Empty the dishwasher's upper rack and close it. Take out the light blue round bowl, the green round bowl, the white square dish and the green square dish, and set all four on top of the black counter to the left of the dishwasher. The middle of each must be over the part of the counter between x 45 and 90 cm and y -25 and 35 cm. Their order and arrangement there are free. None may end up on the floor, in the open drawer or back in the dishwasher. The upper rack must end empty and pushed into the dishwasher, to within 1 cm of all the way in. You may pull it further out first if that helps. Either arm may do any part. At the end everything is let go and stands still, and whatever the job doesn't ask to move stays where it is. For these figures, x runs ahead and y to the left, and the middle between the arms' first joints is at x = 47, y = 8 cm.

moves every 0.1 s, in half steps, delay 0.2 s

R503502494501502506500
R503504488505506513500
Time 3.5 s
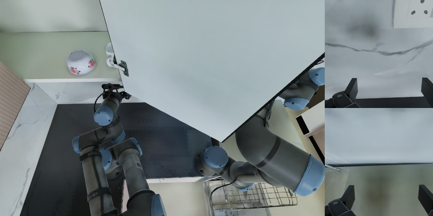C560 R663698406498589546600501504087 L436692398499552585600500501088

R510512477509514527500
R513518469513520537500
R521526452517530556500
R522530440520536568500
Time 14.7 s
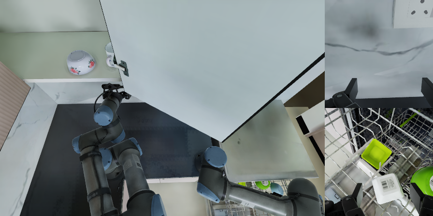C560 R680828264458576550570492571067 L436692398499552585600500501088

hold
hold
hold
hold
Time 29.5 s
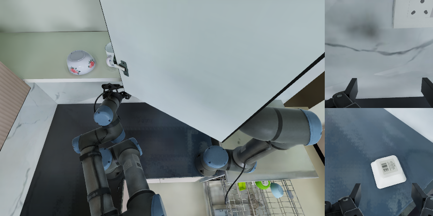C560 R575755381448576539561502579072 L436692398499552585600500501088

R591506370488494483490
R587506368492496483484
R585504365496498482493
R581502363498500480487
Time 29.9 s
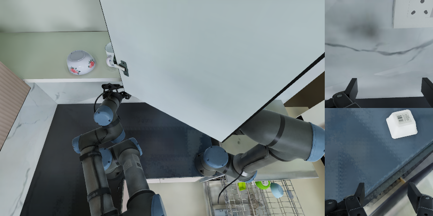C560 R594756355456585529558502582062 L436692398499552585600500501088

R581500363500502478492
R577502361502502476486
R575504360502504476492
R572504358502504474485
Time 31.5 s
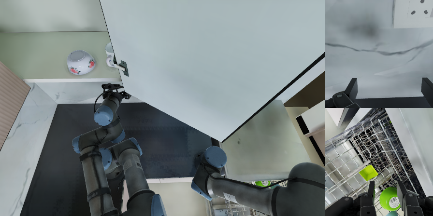C560 R644787266509586550537451579033 L436692398499552585600500501088

R540648528517470486500
R534648541515470485500
R532646547513472487500
R526630547511476487500
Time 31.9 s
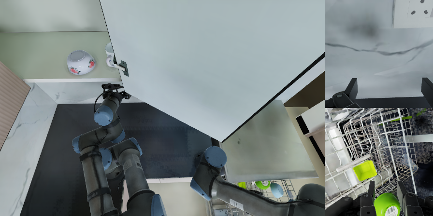C560 R651810269507580560519440578033 L436692398499552585600500501088

R524616544509478489500
R517582532507486491500
R514558521505490494500
R505524509
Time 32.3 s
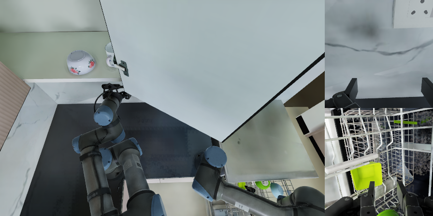C560 R656836277503575566501434575033 L436692398499552585600500501088

R504510504
hold
hold
hold
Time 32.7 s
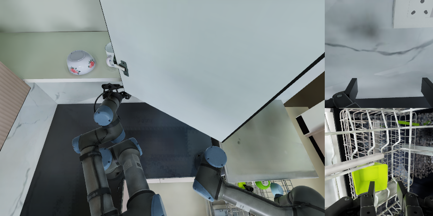C560 R657839279503574567499433574033 L436692398499552585600500501088

R501506506498500500500
R501512512
R502526522496500498500
R501534530494500495500
R500542538494500495500
R500544538
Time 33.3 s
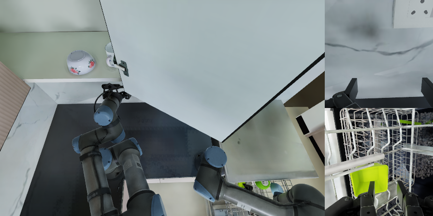C560 R657842281504575566499434575033 L436692398499552585600500501088

R501538530
R502530524
R502520516
R501514512
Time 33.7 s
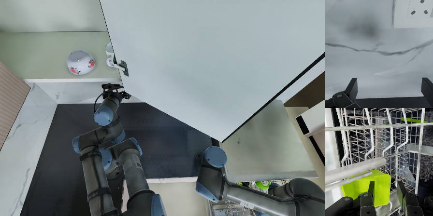C560 R657849287505576564498436577033 L436692398499552585600500501088

R499506506500500500466
R500504502500500500466
R498502500500500500467
R498502500500500500483
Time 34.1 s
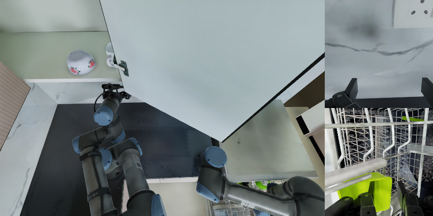C560 R657851289505576564498436577017 L436692398499552585600500501088

R498502500498500500485
R498502500498500500485
R498502500500500500485
R498494498
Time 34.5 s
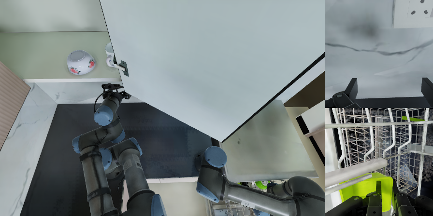C560 R658851289506577564497436577015 L436692398499552585600500501088

R500486496
R499462486
R500440476500500500486
R501424466498500500490
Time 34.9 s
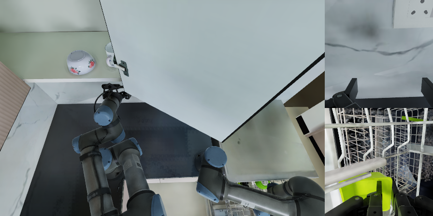C560 R658849289505576564497436576010 L436692398499552585600500501088

R501422464500500500495
R499438468500500500495
R500454474500500500495
R499476488
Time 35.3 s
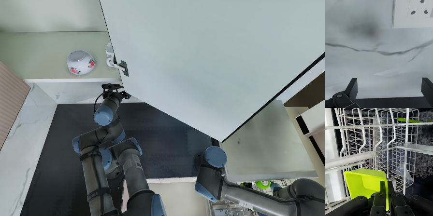C560 R657835283505576564497436577004 L436692398499552585600500501088

R501490494
hold
hold
hold
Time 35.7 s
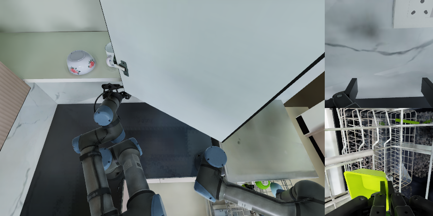C560 R657833281505577564498436577004 L436692398499552585600500501088

hold
R497486492500494496495
R492472483501490494495
R483438466499476486495
R476416456500468480495
R467382447501456472495
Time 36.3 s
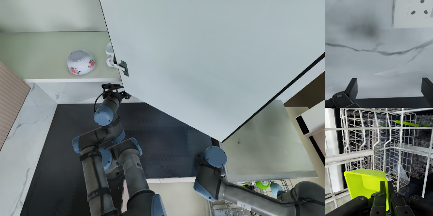C560 R656829279504576564492436576004 L436692398499552585600500501088

R461368444501450470495
R457354450499444468495
R456354458497444466495
R450352473495442465495
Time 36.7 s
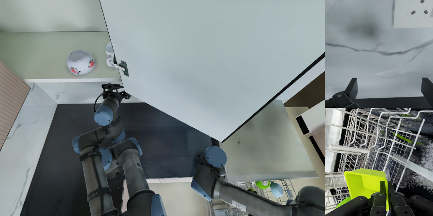C560 R650808270499576565461440570004 L436692398499552585600500501088

R447352483495440467495
R441356506493436469495
R440360520493432469495
R435374546493428471495
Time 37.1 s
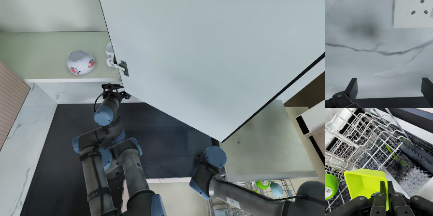C560 R640778265490579560423456546004 L436692398499552585600500501088

R434384560494426473495
R434406584498422478495
R437420596500420478495
R437444611504420482495
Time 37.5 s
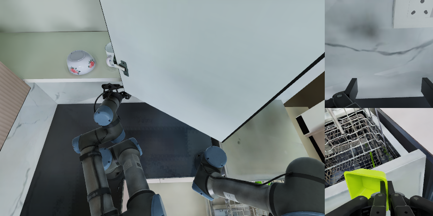C560 R628756276479584550404473505004 L436692398499552585600500501088

R439454615505420484495
R438472621509420491495
R438482625511418491495
R432496626513420493495
